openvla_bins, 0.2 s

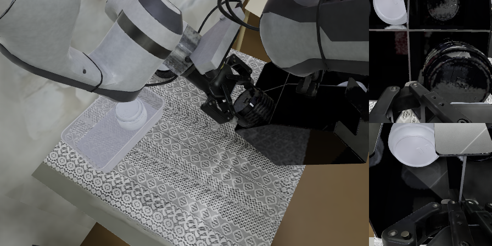R 253 -61 591, 25 53 81, -48 79 -37, 4. L 143 -30 626, 77 57 31, -43 80 -40, 78. Camera 713, -8 -46 -88

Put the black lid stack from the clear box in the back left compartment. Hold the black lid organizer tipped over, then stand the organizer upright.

128 128 128 128 128 128 0 128 128 128 128 128 128 108
